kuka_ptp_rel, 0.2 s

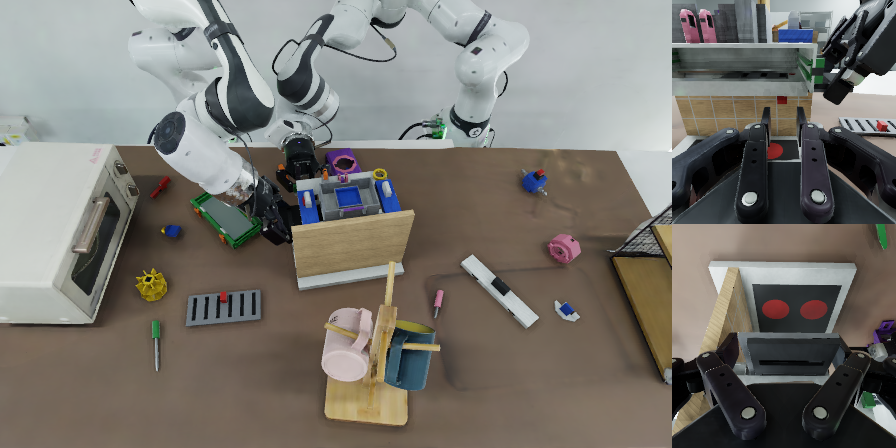R joints 4 5 17 -122 35 128 80, 496 -111 133, -9 49 -87, -98 -18 0, 81. L joints 36 -73 -105 -121 39 143 -128, 412 -73 124, 99 17 0, 17 -99 0, 27. Camera 1031 -35 884, -58 3 -81, 1 100 2

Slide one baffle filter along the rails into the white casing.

R: PTP_REL {A1 -0.02, A2 0.00, A3 -0.02, A4 0.02, A5 -0.02, A6 -0.06, A7 0.00}
R: GRIP(81.8)
L: GRIP(26.3)
